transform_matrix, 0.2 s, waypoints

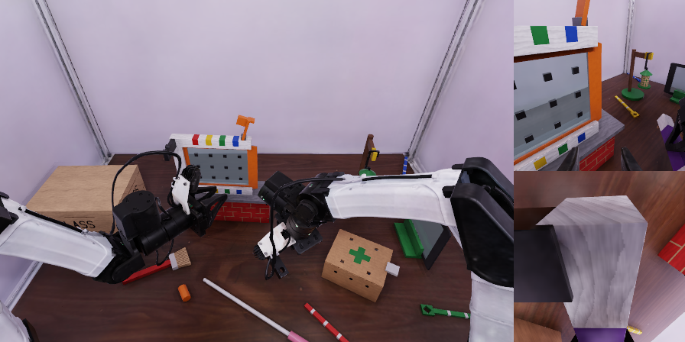R 300 -95 75, 43 4 -90, 76 52 39, 22. L 323 85 194, 72 -69 -2, -69 -72 0, 34. Camera -158 -20 663, 77 2 -64, 2 -100 -1
right matrix: -0.488 0.761 0.428 0.300 0.852 0.522 0.043 -0.095 -0.191 0.386 -0.903 0.075; gripper: 0.022
left matrix: 0.012 -0.692 0.721 0.323 -0.016 -0.721 -0.692 0.085 1.000 -0.003 -0.020 0.194; gripper: 0.034

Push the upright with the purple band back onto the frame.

right matrix: -0.503 0.771 0.390 0.298 0.854 0.512 0.091 -0.090 -0.129 0.379 -0.916 0.078; gripper: 0.000
left matrix: 0.012 -0.692 0.721 0.323 -0.015 -0.722 -0.692 0.085 1.000 -0.003 -0.019 0.194
